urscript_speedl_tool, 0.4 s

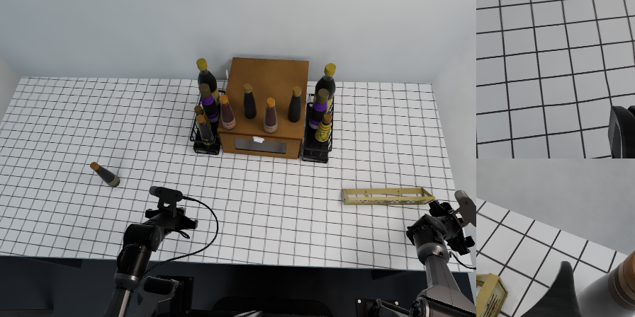R 524 894 203, 72 65 22, 29 -1 -96, 70. L -246 850 248, 13 85 51, 97 0 -25, 0. Camera 1029, -9 90 43, 100 10 0

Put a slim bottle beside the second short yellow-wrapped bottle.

speedl(in_tool([-0.003, -0.002, 0.002, 0.02, -0.01, -0.01]), a=5) # right
rq_move(76) # right
speedl(in_tool([0.000, 0.000, 0.000, 0.00, 0.00, 0.00]), a=5) # left
rq_move(255) # left
